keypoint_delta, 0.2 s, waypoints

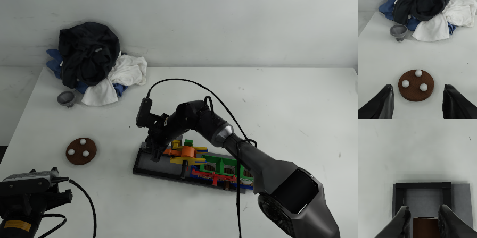R -89 643 358, -53 84 9, 16 0 99, 20. L -294 518 213, -13 40 91, 99 4 13, 38. Camera 774, 0 82 57, 100 0 0

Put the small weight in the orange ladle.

R505503500499500512496500490 L500499500504501500495500499
